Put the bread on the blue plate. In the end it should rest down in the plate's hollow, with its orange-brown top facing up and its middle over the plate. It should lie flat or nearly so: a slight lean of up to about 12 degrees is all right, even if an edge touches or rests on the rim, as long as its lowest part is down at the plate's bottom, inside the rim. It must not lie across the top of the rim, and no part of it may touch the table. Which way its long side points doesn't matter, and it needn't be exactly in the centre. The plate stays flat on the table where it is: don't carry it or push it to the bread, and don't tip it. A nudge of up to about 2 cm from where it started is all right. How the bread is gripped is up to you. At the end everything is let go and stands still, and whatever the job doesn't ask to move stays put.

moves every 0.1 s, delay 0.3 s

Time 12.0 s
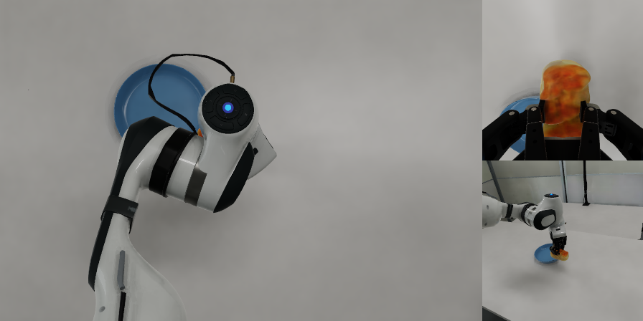C583 R491777289496600503491503400042e457679178

R464502520497503496490
R464504520497503496490
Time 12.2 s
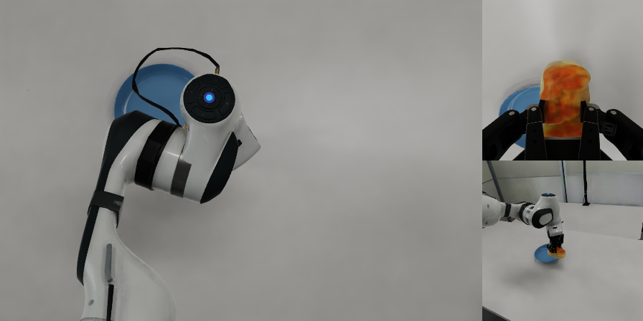C583 R485777292496600503491502400042e456680180

R465506520497503496490
R466508520497503496490
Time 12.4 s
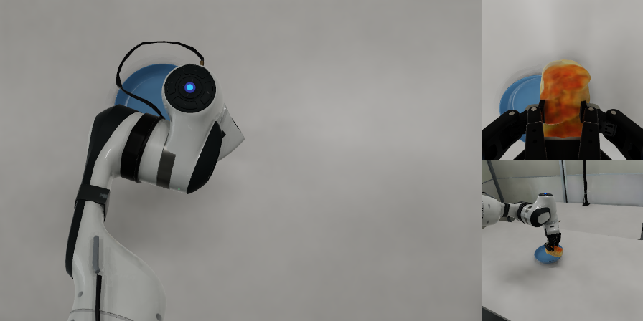C583 R478779296496600503491502400042e454681182

R470512518497503496490
R476513516497502496490
